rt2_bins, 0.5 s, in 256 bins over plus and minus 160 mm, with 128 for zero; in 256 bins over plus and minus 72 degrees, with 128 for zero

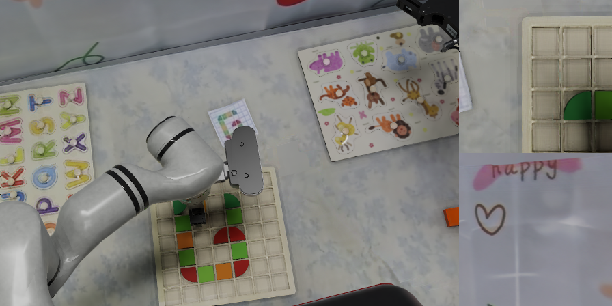R 519 -332 239, 94 24 -24, 24 -97 -2, 64. L 322 66 17, 0 -1 -100, -99 12 0, 24. Camera 127 58 976, 27 -7 -96, -24 -97 0

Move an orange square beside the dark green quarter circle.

0 128 128 128 128 128 128 0 128 128 131 129 128 128 170
